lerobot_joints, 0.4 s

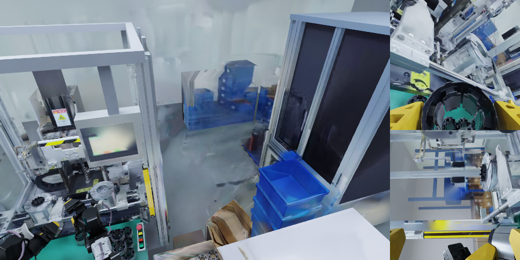R joints 17 63 30 32 -25 90, 326 -56 276, 74 67 -2, -2 0 -100, 93. L joints -36 64 28 21 -10 -53, 315 36 209, 87 -42 -25, -11 -66 74, 59. Camera -448 -399 1104, 81 -24 -53, -29 -96 0
{"right_j1.pos": 16.7, "right_j2.pos": 63.0, "right_j3.pos": 29.9, "right_j4.pos": 31.8, "right_j5.pos": -25.4, "right_j6.pos": 89.8, "right_grip.pos": 99, "left_j1.pos": -36.4, "left_j2.pos": 64.0, "left_j3.pos": 27.9, "left_j4.pos": 21.3, "left_j5.pos": -9.9, "left_j6.pos": -52.8, "left_grip.pos": 63}

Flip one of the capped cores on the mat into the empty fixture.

{"right_j1.pos": 16.7, "right_j2.pos": 63.0, "right_j3.pos": 29.9, "right_j4.pos": 31.8, "right_j5.pos": -25.4, "right_j6.pos": 89.8, "right_grip.pos": 100, "left_j1.pos": -37.4, "left_j2.pos": 63.8, "left_j3.pos": 32.7, "left_j4.pos": 25.1, "left_j5.pos": -11.8, "left_j6.pos": -74.1, "left_grip.pos": 19}
